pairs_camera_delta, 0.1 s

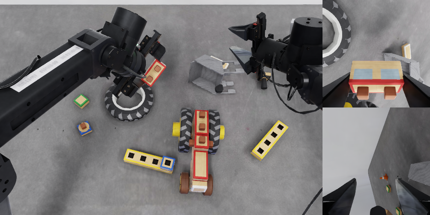R 175 -165 693, -61 -45 65, 21 70 68, 51. L -26 -91 707, 37 4 93, 60 -77 -21, 63. Camera 716, 1 -51 -86

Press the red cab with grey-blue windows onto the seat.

R: position x=+0 y=+0 z=+0 grip=+1 | L: position x=+20 y=+4 z=-27 rotation rx=-4.0 ry=+2.8 rz=-5.5 grip=-41
